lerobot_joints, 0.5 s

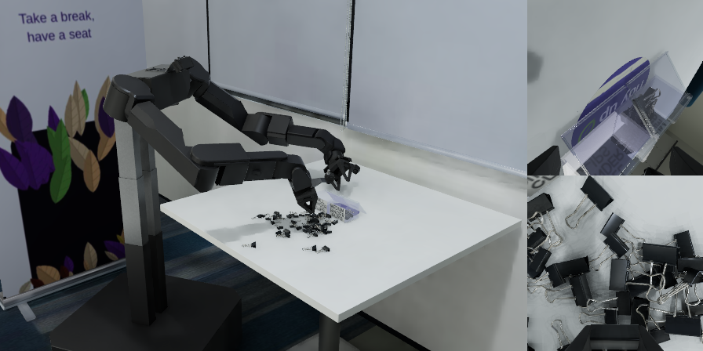R joints -64 19 79 -70 -80 -18 59, 559 -41 74, 22 33 -92, 48 -85 -19, 23. L joints 45 -29 -29 49 113 35 -58, 598 264 58, 40 -72 -56, 62 -24 75, 60. Camera 987 -1670 802, -32 88 -34, 94 34 0
{"right_j1.pos": -63.6, "right_j2.pos": 19.5, "right_j3.pos": 78.8, "right_j4.pos": -69.7, "right_j5.pos": -80.1, "right_j6.pos": -17.7, "right_j7.pos": 58.6, "right_grip.pos": 23, "left_j1.pos": 45.0, "left_j2.pos": -29.4, "left_j3.pos": -28.6, "left_j4.pos": 49.4, "left_j5.pos": 113.1, "left_j6.pos": 35.2, "left_j7.pos": -58.1, "left_grip.pos": 60}

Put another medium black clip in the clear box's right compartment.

{"right_j1.pos": -65.6, "right_j2.pos": 13.5, "right_j3.pos": 78.2, "right_j4.pos": -59.2, "right_j5.pos": -80.0, "right_j6.pos": -5.1, "right_j7.pos": 53.7, "right_grip.pos": 19, "left_j1.pos": 45.0, "left_j2.pos": -29.4, "left_j3.pos": -28.6, "left_j4.pos": 49.4, "left_j5.pos": 113.1, "left_j6.pos": 35.2, "left_j7.pos": -58.1, "left_grip.pos": 61}
